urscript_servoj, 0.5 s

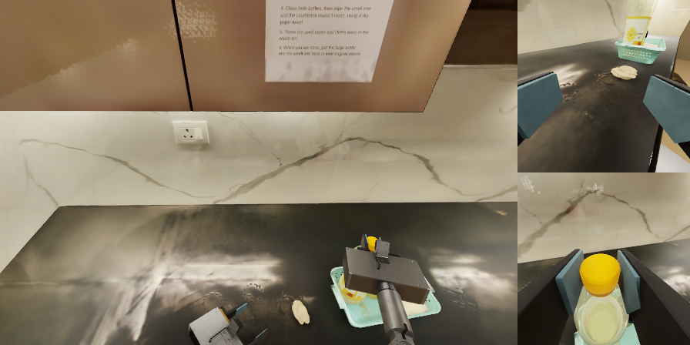R joints 105 -84 27 98 -57 -82 -102, 463 -291 264, 94 -23 -25, -23 -97 1, 31. L joints -72 -96 138 -81 -8 -2 26, 355 19 68, 62 -74 -26, -77 -64 0, 82. Torso joints 148. Base. Camera 69 1 794, 79 0 -61, 0 -100 0
servoj([1.8373, -1.4635, 0.4629, 1.7150, -0.9940, -1.4241, -1.7881]) # right
rq_move(157) # right
servoj([-1.2535, -1.6729, 2.4063, -1.4082, -0.1391, -0.0385, 0.4525]) # left
rq_move(0) # left
set_torso([0.148])
set_base([0.000, 0.000, 0.0000])

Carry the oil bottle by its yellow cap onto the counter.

servoj([1.8513, -1.4735, 0.4694, 1.7603, -0.9680, -1.4531, -1.8427]) # right
rq_move(255) # right
